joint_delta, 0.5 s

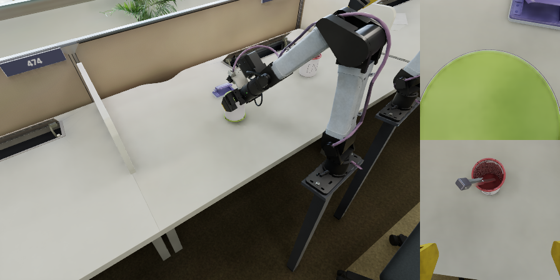R joints -12 78 98 -82 -6 -12, 283 -270 315, 47 1 -88, 3 -100 0, 94. L joints 2 96 48 2 1 1, 422 239 80, 70 0 -71, 0 -100 0, 94. Camera -149 774 612, 60 -41 -69, -63 -77 -9

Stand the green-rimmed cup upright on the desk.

L502513516493505505500
